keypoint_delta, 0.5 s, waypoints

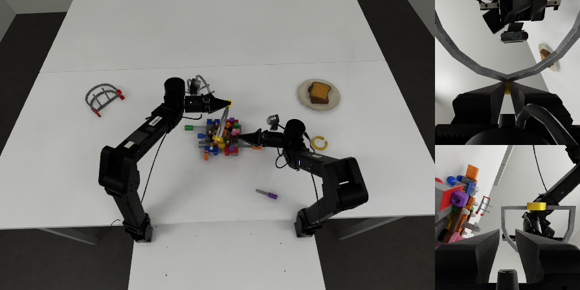R 71 776 464, -99 0 11, -4 -91 -42, 21. L 18 679 540, 99 9 9, -12 87 48, 8. Camera 908, -2 87 49, 100 2 0

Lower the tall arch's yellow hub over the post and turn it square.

R486501489498486498501499493 L512498479504483469498498474
